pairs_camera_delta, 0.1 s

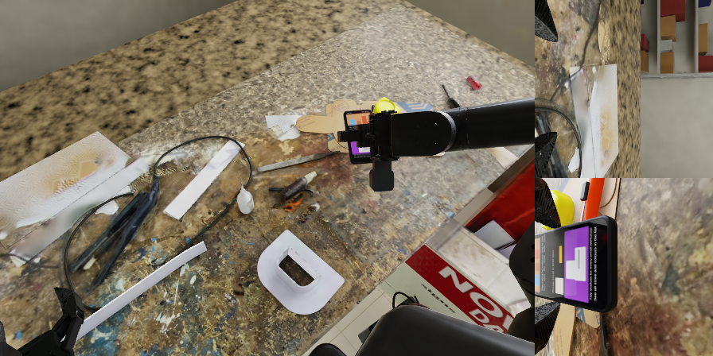R 261 -121 910, 6 -13 99, -100 6 7, 82. L -445 225 608, -59 -48 65, 79 -50 35, 95. Camera 748, 0 -56 -83

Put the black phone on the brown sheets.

R: position x=-9 y=-55 z=+25 rotation rx=+1.6 ry=+2.9 rz=+6.4 grip=-15
